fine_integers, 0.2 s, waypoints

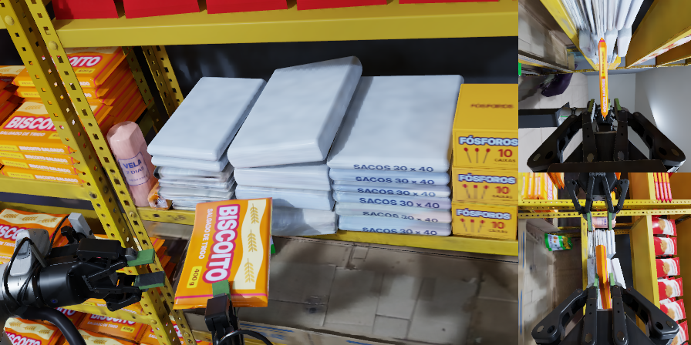R 272 118 377, 93 36 4, -4 -1 100, 24. L 318 246 374, 24 -97 0, 1 1 100, 45. Camera -250 -218 1056, 71 32 -62, 24 -95 -21
27190,11775,37669,9865,14371,14931,2407,31780,24614,37389,15571,1955,1862,4520

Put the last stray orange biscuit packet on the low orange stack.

27213,11731,37741,9928,14295,14834,0,32434,24003,37438,15515,1940,1872,4516
